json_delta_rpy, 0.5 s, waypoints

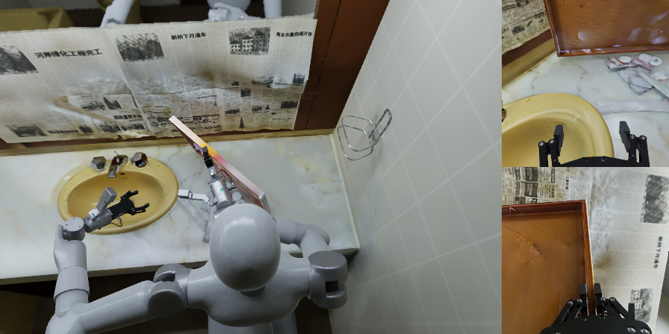R 476 133 360, 95 29 10, -14 13 98, 9. L 380 423 166, 59 -68 -43, -76 -65 0, 71. Camera -104 1 1320, 46 -3 -89, -6 -100 0

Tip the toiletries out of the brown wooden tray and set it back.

{"right": {"position": {"x": 17.5, "y": -59.2, "z": 3.2}, "rotation": {"roll": 4.7, "pitch": 5.4, "yaw": -2.1}, "grip": 0.00}, "left": {"position": {"x": -0.2, "y": 0.0, "z": -0.1}, "rotation": {"roll": 0.1, "pitch": -0.1, "yaw": 0.0}}}
